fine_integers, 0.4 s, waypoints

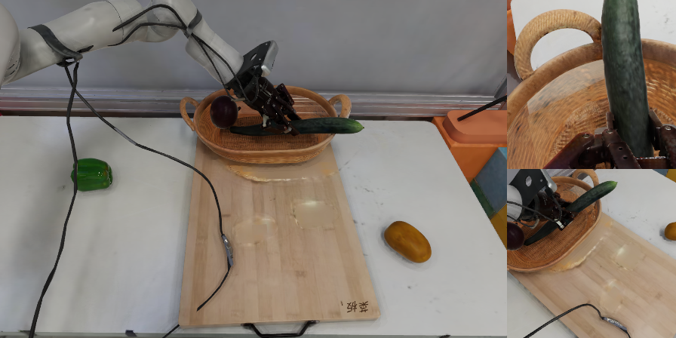R 734 -60 91, 21 -69 -69, -97 -8 -21, 34. Camera 97 -188 629, 63 24 -74, 36 -93 1
73384,-6033,9145,18280,-18301,9757,3369

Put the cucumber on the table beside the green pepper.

73003,-6571,9518,18284,-18297,9741,0
